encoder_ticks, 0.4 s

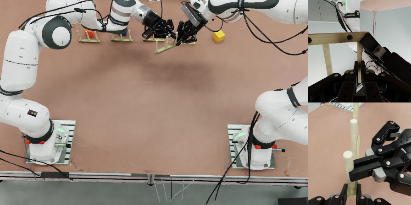R joints -42 33 77 -120 15 131 -98, 429 -119 243, -33 61 -72, 88 48 0, 17. L joints -14 55 -30 -74 -66 97 -57, 428 -101 289, -65 -76 0, 76 -65 2, 8. Camera -315 0 1169, 40 -1 -91, 2 -100 2
1574,2424,2919,684,2224,3533,937,17,1889,2670,1702,1209,1300,3154,1396,8

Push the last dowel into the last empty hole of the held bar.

1576,2424,2918,685,2224,3531,937,0,1888,2677,1702,1218,1300,3150,1390,24
